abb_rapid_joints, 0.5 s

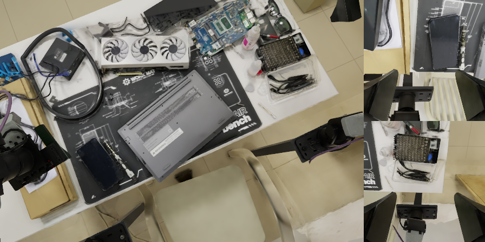R joints -10 85 109 -87 -5 -9, 272 -438 304, 46 1 -89, 1 -100 -1, 87. L joints -3 82 73 -67 3 -11, 261 369 158, 25 -7 -97, 11 -99 10, 87. Camera 106 67 812, 17 -8 -98, -42 -91 0
T_ROB_R: MoveAbsJ [-10.0,85.1,109.2,-87.3,-5.4,-9.4], vmax, fine, tool0;
T_ROB_R: g_MoveTo 87.0;
T_ROB_L: MoveAbsJ [-3.3,81.9,73.4,-66.8,3.3,-10.6], vmax, fine, tool0;
T_ROB_L: g_MoveTo 87.0;

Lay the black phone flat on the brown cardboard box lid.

T_ROB_L: MoveAbsJ [-11.0,87.2,64.1,-57.3,1.3,-22.3], vmax, fine, tool0;
